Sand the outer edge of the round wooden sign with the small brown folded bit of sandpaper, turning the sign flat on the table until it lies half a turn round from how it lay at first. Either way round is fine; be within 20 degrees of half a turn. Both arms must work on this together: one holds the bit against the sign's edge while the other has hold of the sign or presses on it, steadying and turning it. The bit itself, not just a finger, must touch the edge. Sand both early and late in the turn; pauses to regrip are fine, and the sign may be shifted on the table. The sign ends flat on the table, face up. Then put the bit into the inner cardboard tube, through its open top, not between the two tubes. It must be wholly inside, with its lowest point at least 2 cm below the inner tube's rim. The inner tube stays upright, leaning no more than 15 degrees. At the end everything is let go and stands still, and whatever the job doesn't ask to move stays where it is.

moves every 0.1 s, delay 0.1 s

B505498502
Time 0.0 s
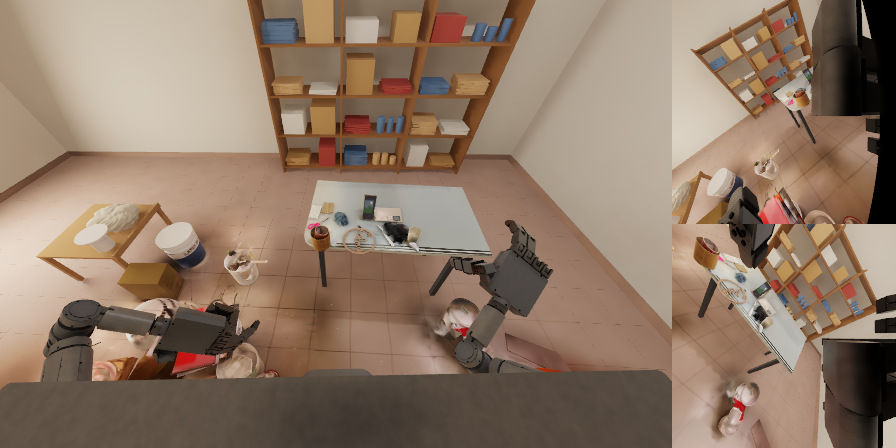C548 R613649348489574567401497487162e612619246 L399678319474539588596507526168e386623240 E500548

L502500498 B509496501
L502500498 B514495501
B517493502
B518493502
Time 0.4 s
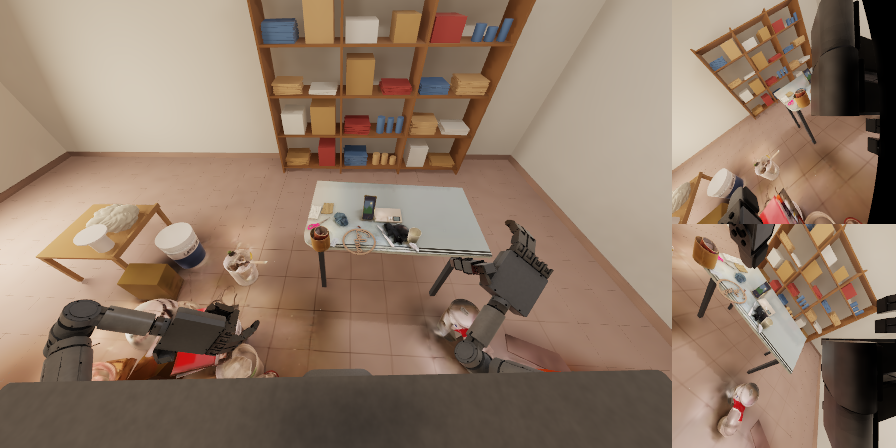C547 R611653352489574567401497487162e611623250 L398681322473539588596508526168e385627242 E500548

B519493502
B518493502
B518493502
B518492502
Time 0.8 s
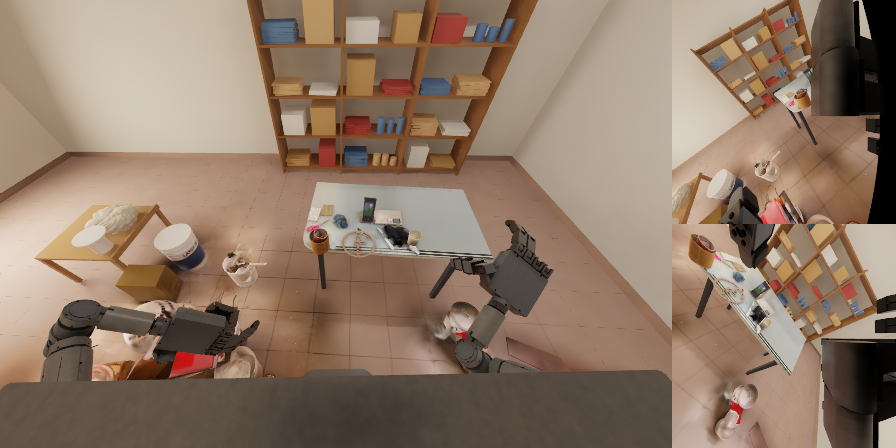C547 R612652354489574567401497487162e611622252 L398680323473539588596508526168e385626244 E500548

B518492502
B519492502
B519492502
B519493502
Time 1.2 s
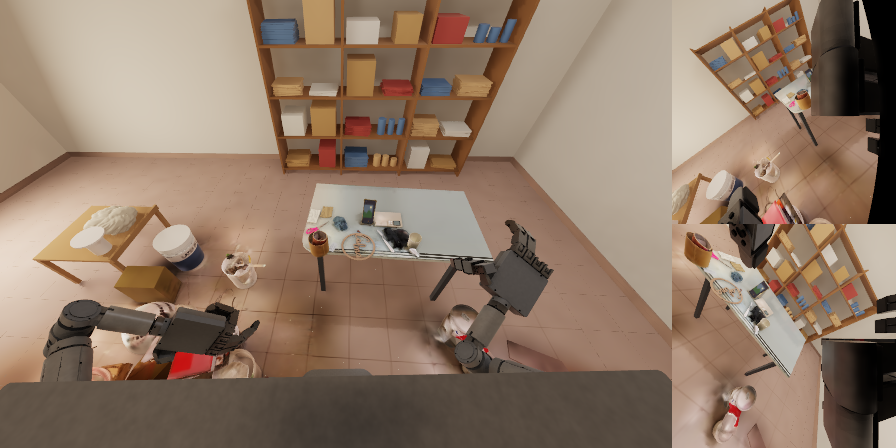C547 R613653354489574567401497486162e613622252 L400681322473539588596508527168e387626243 E500548

B518493502
B518493501
B518492501
B518492502
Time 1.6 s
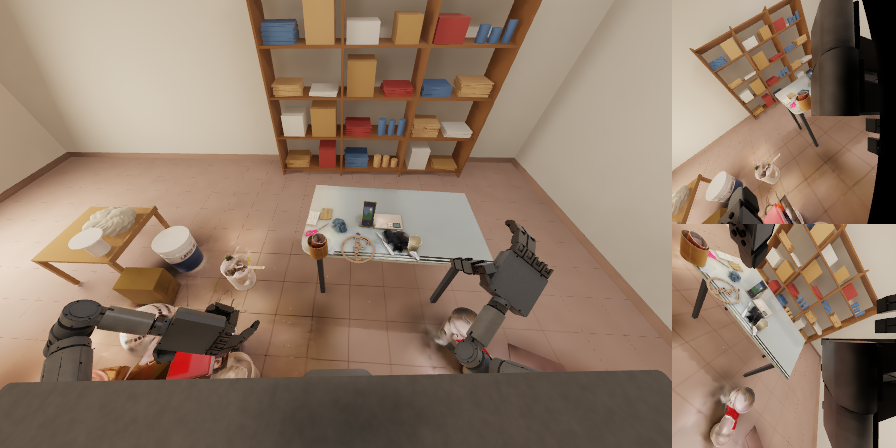C548 R612653353489574567401497488162e611623251 L398681324474539588596508525168e385627244 E500548

B518492502
B518492502
B519493502
B519493502
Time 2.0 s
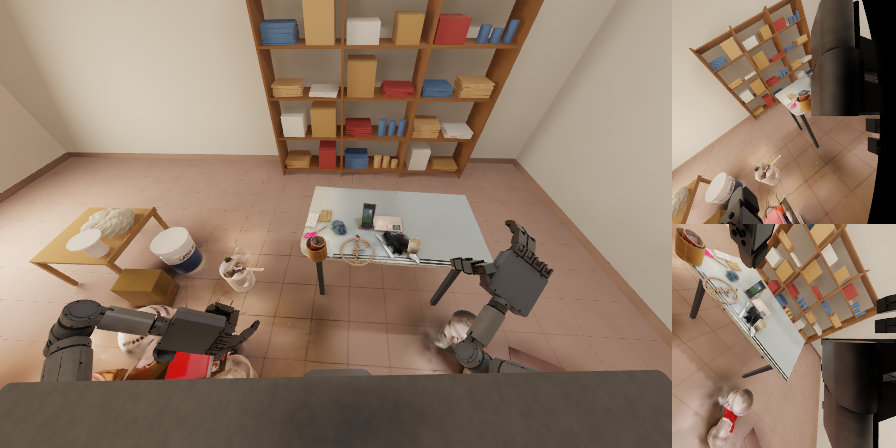C547 R611648360488574567401497486162e611618259 L397676327472539588596508527168e385622247 E500548

B519493502
B518493502
B518492502
B518492502
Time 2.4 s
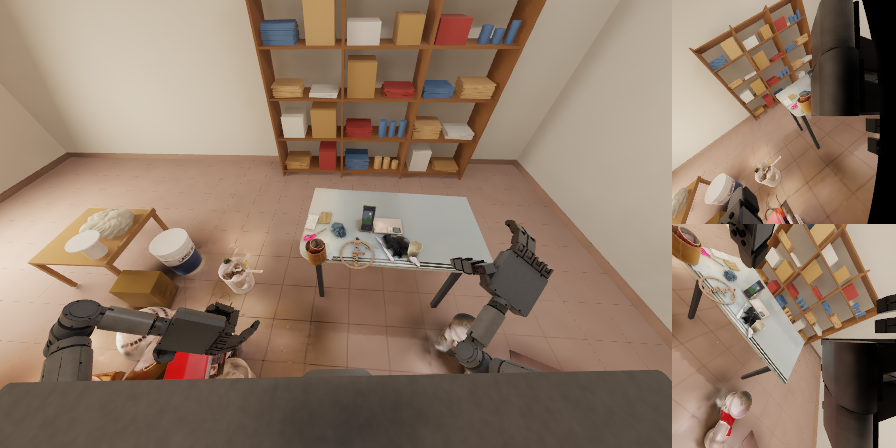C547 R613652361488574567401497486162e613621259 L399680329472539588596508527168e387625250 E500548

B518492502
B518492502
B518493502
B518493502
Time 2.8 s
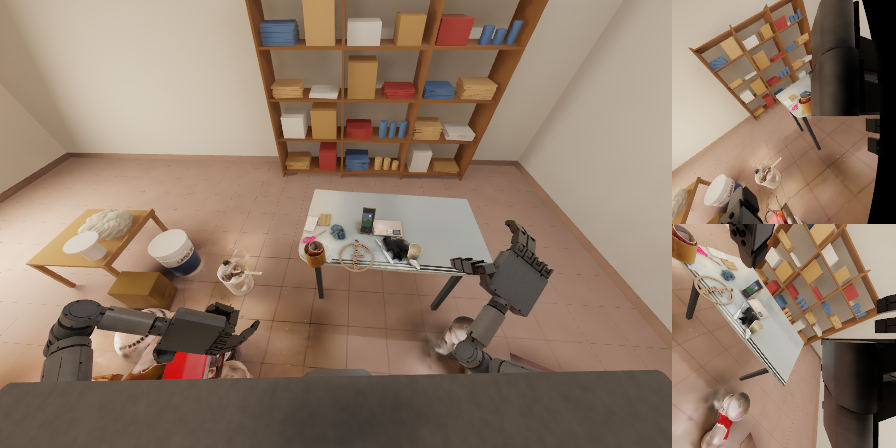C547 R616651355488574567401497486162e616621253 L402679322472539588596508527168e390625243 E500548

B519493502
B519493502
B519492502
B518492502
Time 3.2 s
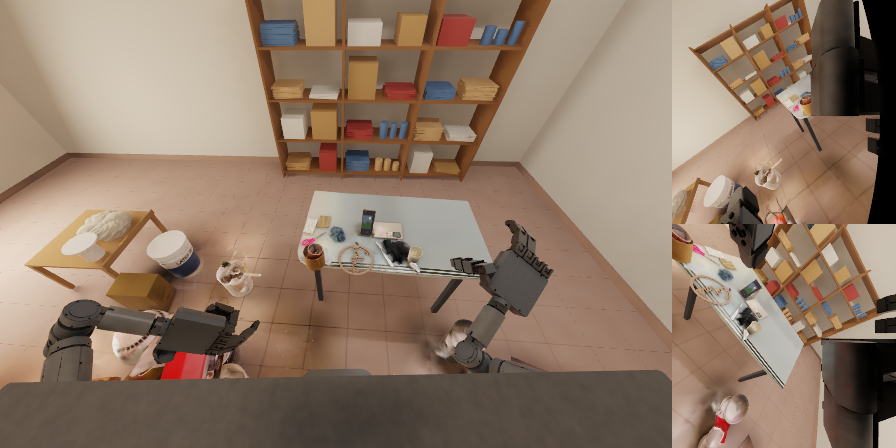C548 R614655352489574567401497486162e614624250 L400683321473539588596508527168e388628241 E500548

B518492502
B518492502
B518493502
B518493502
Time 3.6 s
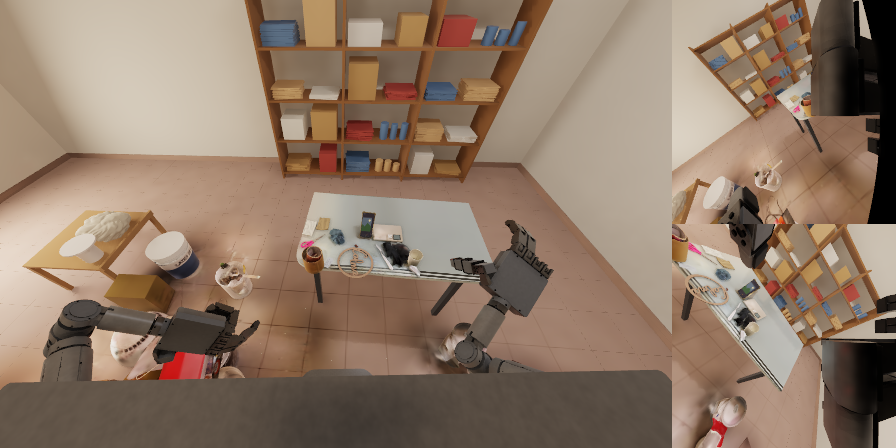C548 R610653356489574567401497487162e610623254 L396681325473539588596508526168e384627245 E500548

B518493501
B518492501
B519492502
B519492502
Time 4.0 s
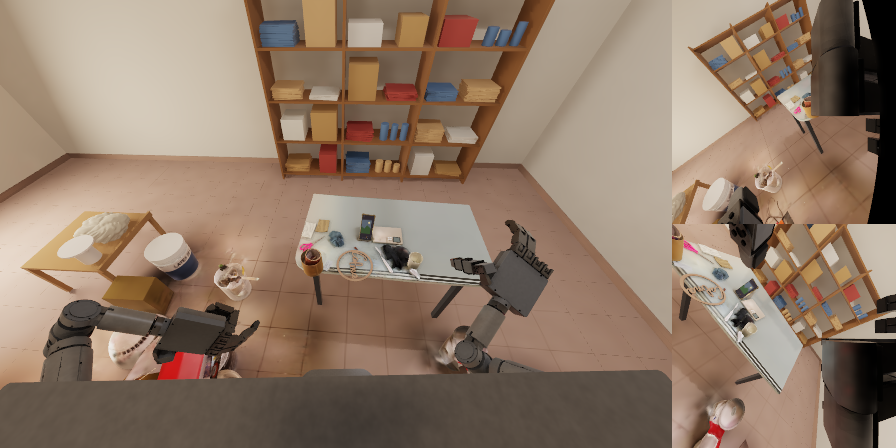C547 R608651352488574567401497486162e609620250 L395679319472539588596508527168e383624239 E500548

B519492502
B518493502
B518493502
B518493502
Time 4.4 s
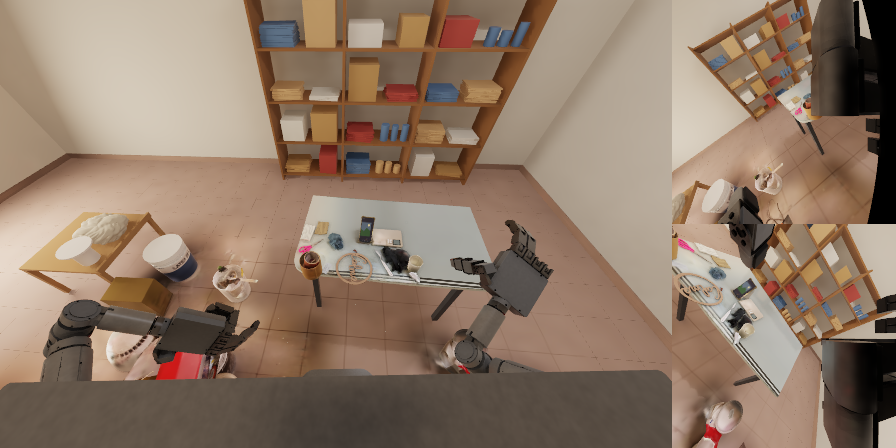C548 R611654353489574567401497487162e610623252 L397682323473539588596508526168e384627244 E500548

B518493502
B518492502
B518492502
B518492502
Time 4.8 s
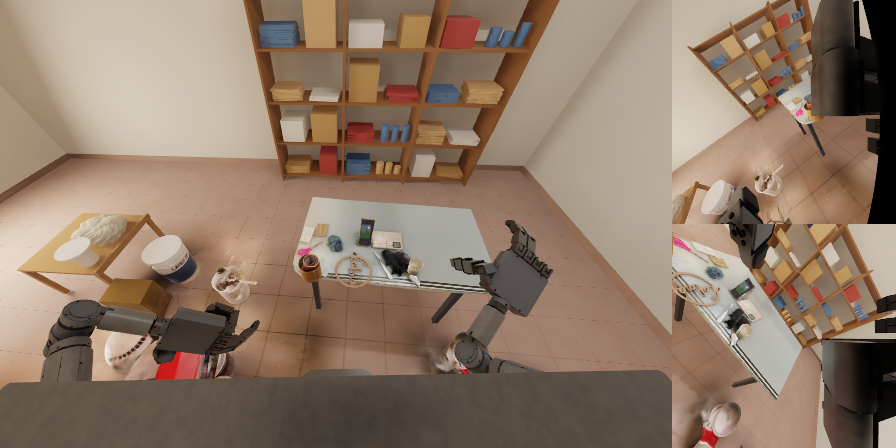C548 R612651354489574567401497486162e612620252 L399679323473539588596508526168e386624243 E500548

B519492502
B519493502
B519493502
B518493502
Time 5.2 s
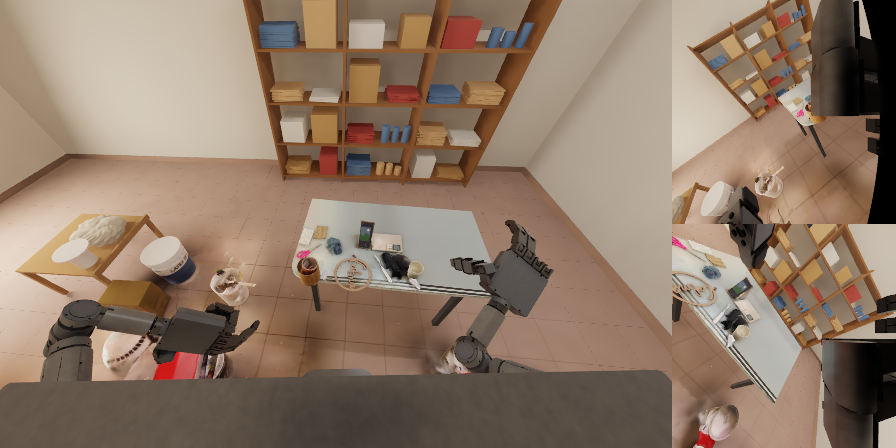C548 R613653352489574567401497487162e613623251 L399681321473539588596508526168e387627242 E500548

B518492502
B518492502
B518492502
B519492502
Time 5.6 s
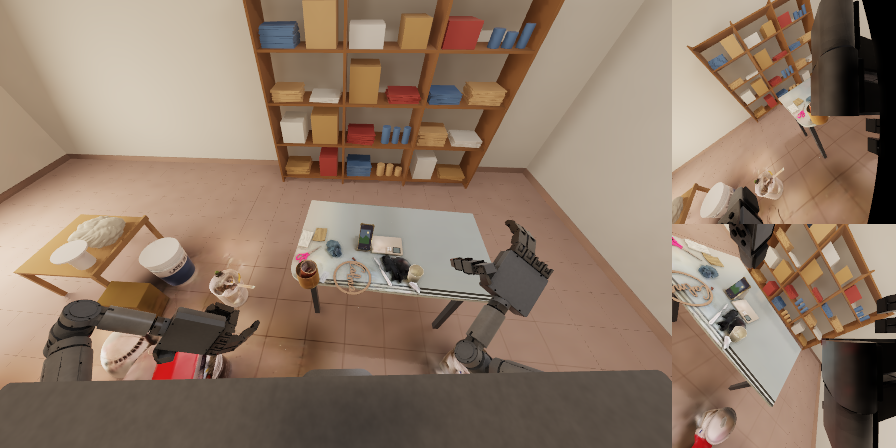C547 R615654353489574567401497487162e615623251 L401682321473539588596508526168e389627242 E500548

B519493501
B518493502
B518493502
B518492502
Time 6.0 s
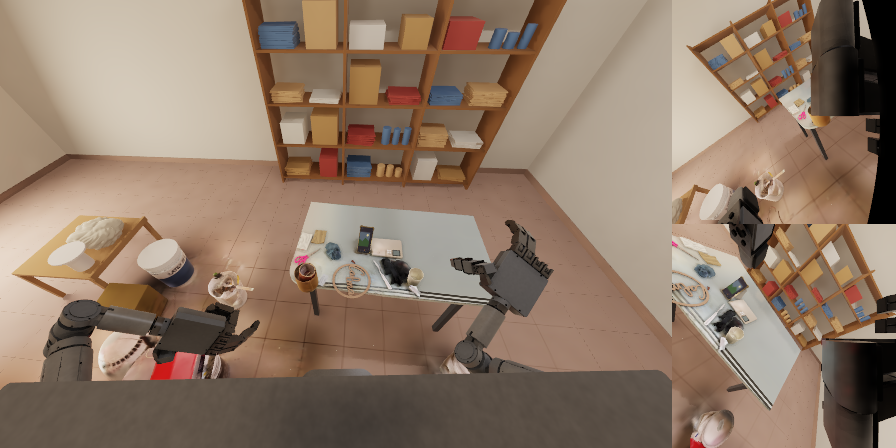C548 R609653352489574567401497487162e608623250 L395681323474539588596508526168e382627243 E500548

B518492502
B518492502
B518492502
B518493502
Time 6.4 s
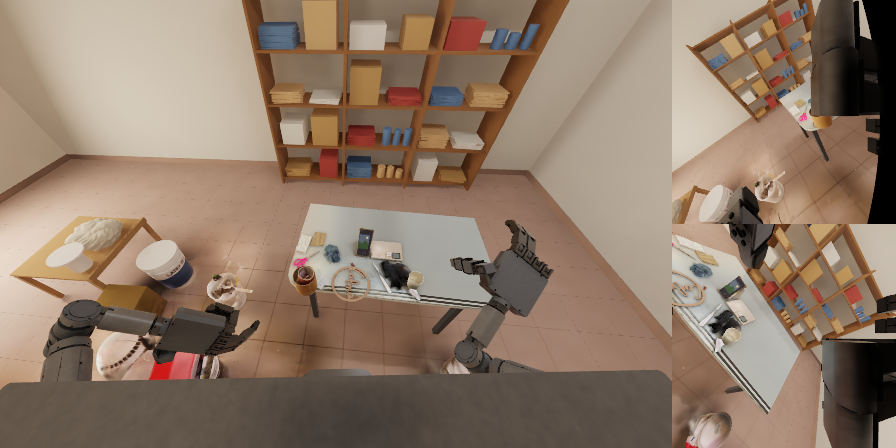C547 R608655353489574567401497486162e608624252 L395683322473539588596508527168e382628243 E500548

B519493502
B519493502
B519492502
B518492502
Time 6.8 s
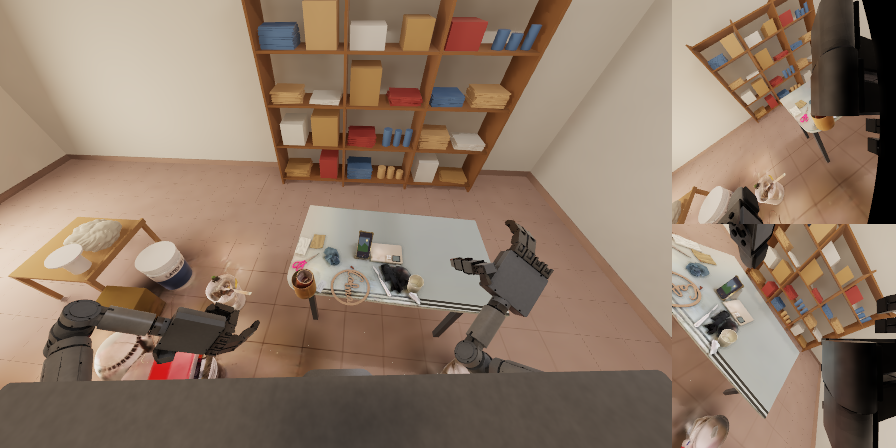C548 R614657357488574567401497486162e614626255 L400685324472539588596508527168e388630245 E500548

B518492502
B518492501
B518493501
B518493502
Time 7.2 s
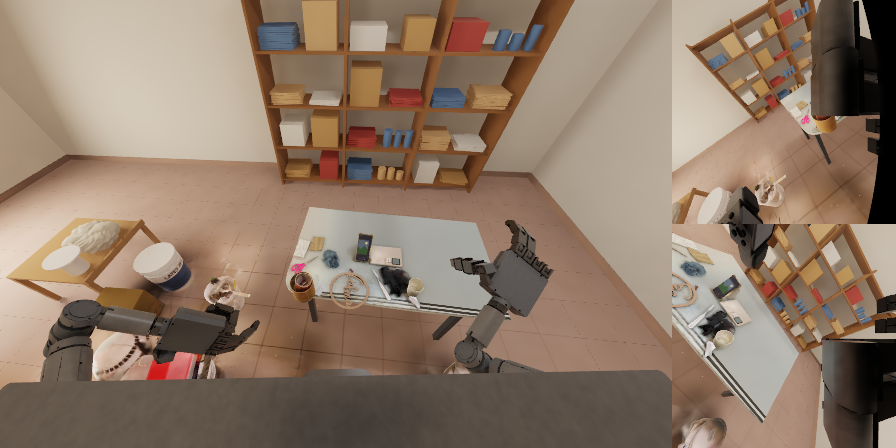C548 R613652352489574567401497487162e613622250 L400680321473539588596508526168e387625241 E500548

B518493502
B518492502
B519492502
B519492502
